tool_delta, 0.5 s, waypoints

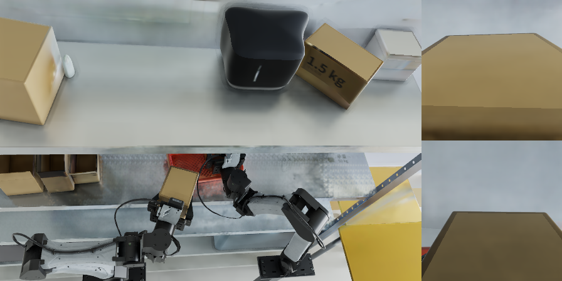R 209 1124 670, -23 0 97, 97 0 23, 97. L 48 1003 420, 26 1 97, 97 1 -26, 85. Camera 1647, 13 84 52, 99 -15 0

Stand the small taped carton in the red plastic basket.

R552505458499495497501 L500500500500500500459
